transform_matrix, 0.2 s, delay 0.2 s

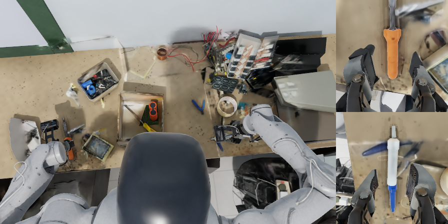R 379 -273 57, -7 37 -93, 98 19 1, 43. L 287 439 59, 35 14 -93, 36 -93 0, 48. Camera 68 -15 1306, 31 1 -95, 7 -100 1
right matrix: -0.181 0.981 -0.067 0.379 0.911 0.193 0.366 -0.273 0.372 0.006 -0.928 0.057; gripper: 0.043
left matrix: 0.864 0.363 0.348 0.287 0.337 -0.932 0.136 0.439 0.373 -0.001 -0.928 0.059; gripper: 0.048

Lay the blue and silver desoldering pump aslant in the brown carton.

right matrix: -0.181 0.981 -0.068 0.379 0.910 0.193 0.367 -0.274 0.374 0.005 -0.928 0.035; gripper: 0.044
left matrix: 0.864 0.363 0.348 0.287 0.337 -0.932 0.136 0.439 0.373 0.000 -0.928 0.059
